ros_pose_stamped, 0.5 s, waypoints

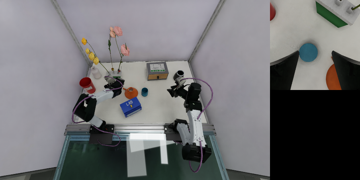R 256 -239 235, 77 56 -30, -60 80 -3, 35. L 360 226 97, 72 44 -54, 58 -81 12, 86. Camera -170 0 962, 50 3 -87, 0 -100 -3
right_pose: {position: {x: 0.2562, y: -0.2395, z: 0.2348}, orientation: {x: -0.262, y: 0.763, z: 0.176, w: 0.564}}
right_gripper: {position: 0.0353}
left_pose: {position: {x: 0.3601, y: 0.2264, z: 0.0969}, orientation: {x: -0.826, y: -0.294, z: -0.471, w: 0.097}}
left_gripper: {position: 0.0858}

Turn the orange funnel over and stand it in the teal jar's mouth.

right_pose: {position: {x: 0.2616, y: -0.2441, z: 0.2180}, orientation: {x: -0.249, y: 0.780, z: 0.176, w: 0.546}}
right_gripper: {position: 0.0352}
left_pose: {position: {x: 0.3594, y: 0.1093, z: 0.1231}, orientation: {x: -0.900, y: -0.401, z: -0.171, w: -0.010}}
left_gripper: {position: 0.0784}
